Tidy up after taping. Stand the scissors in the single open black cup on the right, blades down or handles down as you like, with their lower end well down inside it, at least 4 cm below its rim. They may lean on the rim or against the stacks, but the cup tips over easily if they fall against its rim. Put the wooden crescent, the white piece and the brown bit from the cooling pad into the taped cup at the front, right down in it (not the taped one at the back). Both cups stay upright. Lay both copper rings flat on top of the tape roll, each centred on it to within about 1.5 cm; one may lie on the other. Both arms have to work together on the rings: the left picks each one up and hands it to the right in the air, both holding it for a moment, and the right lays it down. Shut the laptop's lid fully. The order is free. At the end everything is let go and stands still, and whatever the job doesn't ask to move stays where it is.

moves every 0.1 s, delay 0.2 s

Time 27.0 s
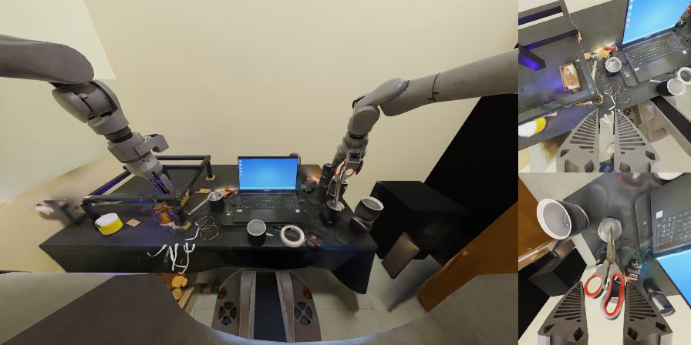C530 R604594411525587542407508537096e619501303 L414589364511597523593498464033e394476272 E500530

R502518496
R502515498
R502512499
R502511499
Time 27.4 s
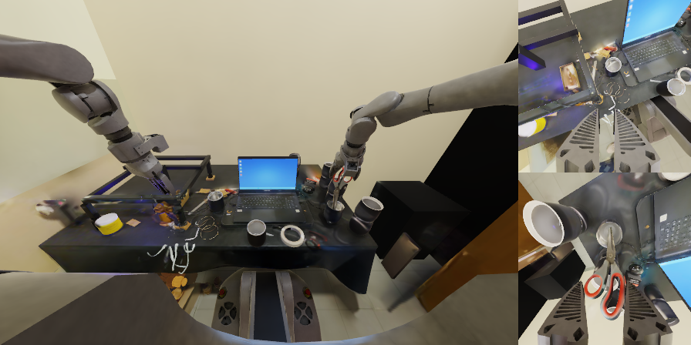C530 R604601410524588542407508536096e620504303 L414589364511597523593498464033e394476272 E500530

R502510499
R502510499
R502509499
R502509499
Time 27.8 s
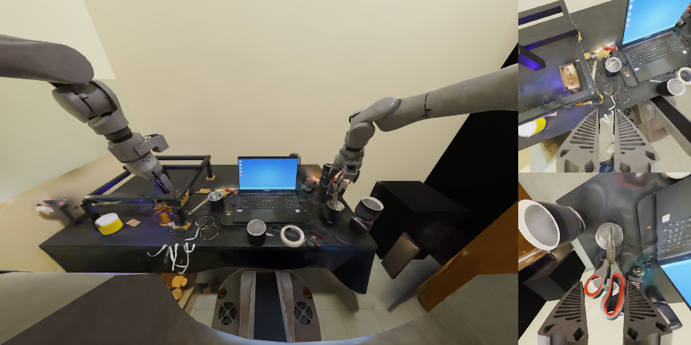C530 R604604410524588542407508536096e620505303 L414589364511597523593498464033e394476272 E500530

R502506499499499499517
R502504499499499499517
R502503499499499499513
R501503498
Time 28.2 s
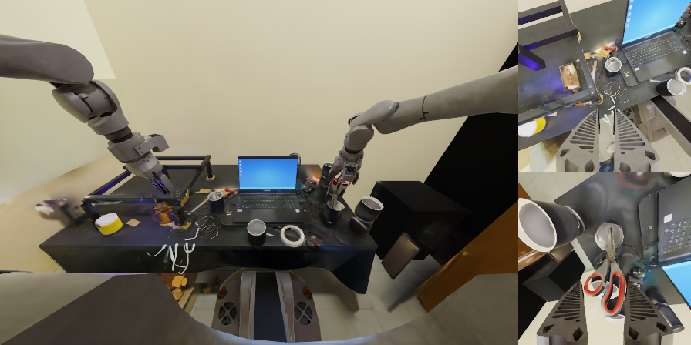C530 R604606410524588541407508536104e620506303 L414589364511597523593498464033e394476272 E500530

R501503498
R501503498
R501503498
R501503498
R501502499
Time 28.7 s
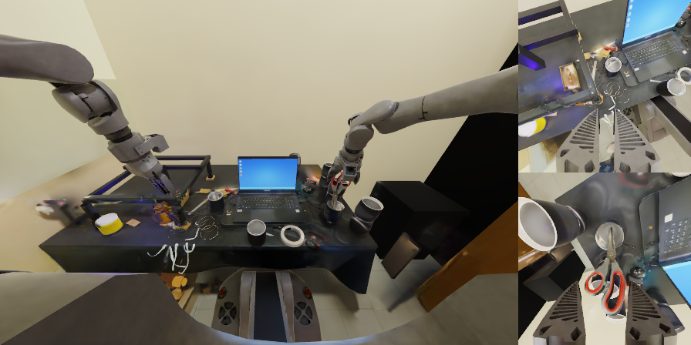C530 R604606410524588541407508536111e620506304 L414589364511597523593498464033e394476272 E500530

hold
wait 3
R495484492
R490467484
R483460482500505502500
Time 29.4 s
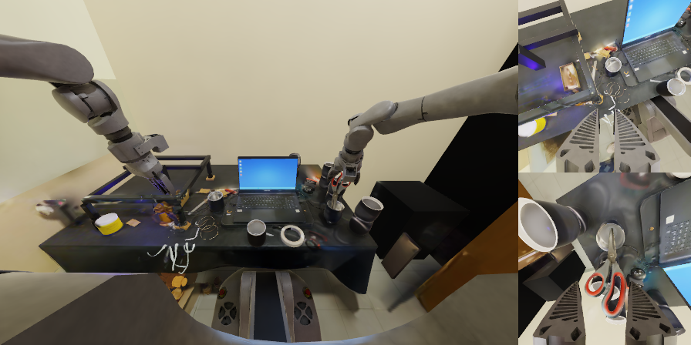C530 R604606409524588541407510535111e620505303 L414589364511597523593498464033e394476272 E500530

R478463483499509504500
R477483493499514506500
R479504500498517506500
R480516500497518506500
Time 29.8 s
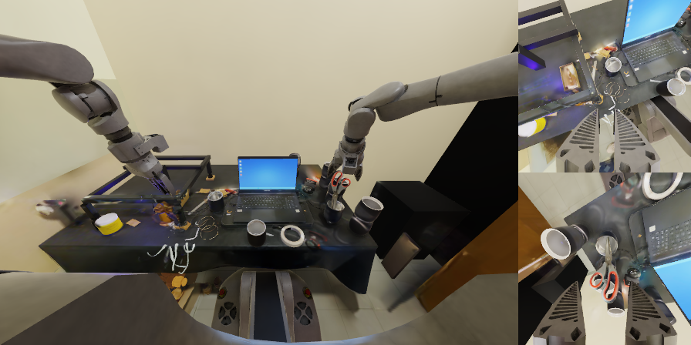C530 R597595402525590537410507543111e620501301 L415589364511597523593498464033e394476272 E500530

R480518498496518507500e480499520
R481518498496519507460e479499519
R481514502497518506460
R480516500497518506460
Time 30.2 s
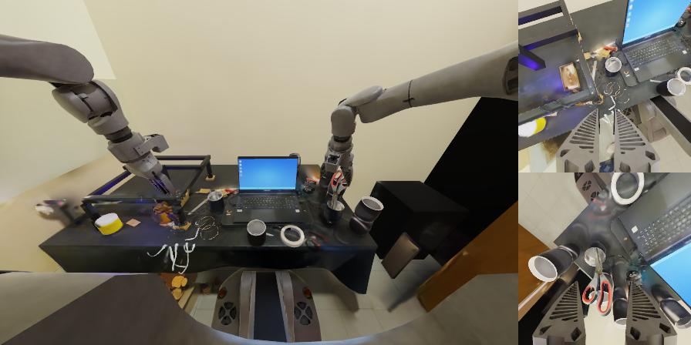C530 R589600401524594526423502564101e613501308 L414589364511597523593498464033e394476272 E500530

R481518498496519506460
R481518497496519507465e480506516
R481518497496519507489e480505514
R481514501497518506500
